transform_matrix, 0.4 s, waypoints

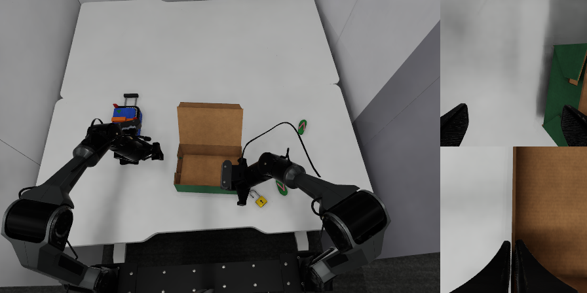R 248 -74 93, 3 49 -87, 99 -10 -2, 2. L 348 182 126, 12 -26 -96, -2 -97 26, 82. Camera -21 -36 939, 44 -2 -90, -5 -100 -1
right matrix: 0.096 0.995 0.032 0.248 0.865 -0.100 0.492 -0.074 0.492 -0.019 -0.870 0.093; gripper: 0.002
left matrix: 0.993 -0.015 0.115 0.348 0.015 -0.966 -0.256 0.182 0.115 0.256 -0.960 0.126; gripper: 0.082

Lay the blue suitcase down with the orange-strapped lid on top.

right matrix: 0.459 0.849 0.261 0.334 0.731 -0.528 0.432 -0.054 0.505 -0.008 -0.863 0.100; gripper: 0.000
left matrix: 0.944 -0.043 0.326 0.477 -0.008 -0.994 -0.110 0.265 0.329 0.101 -0.939 0.115
